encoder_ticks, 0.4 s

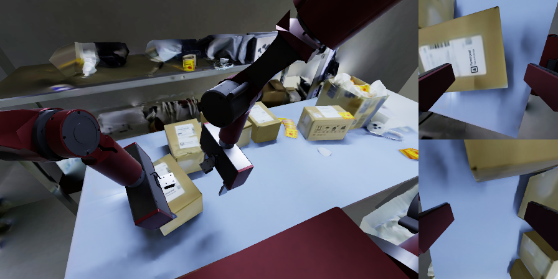R joints 62 116 -57 -106 10 -27 115, 381 -153 126, 12 13 -98, 98 12 14, 92. L joints -76 110 52 -115 -21 -26 -121, 353 -4 144, 18 -24 -95, -98 -11 -16, 92. Torso joints 387. Base. Head -22 42. Camera 90 -22 556, 70 -27 -67, -36 -93 0
2750,3367,1401,847,2167,1742,3355,92,1185,3299,2637,744,1808,1752,674,92,387,0,0,2048,1801,2526

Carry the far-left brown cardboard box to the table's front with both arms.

2719,3330,1399,904,2146,1677,3330,92,1194,3262,2673,729,1813,1732,678,92,387,0,0,2048,1802,2524
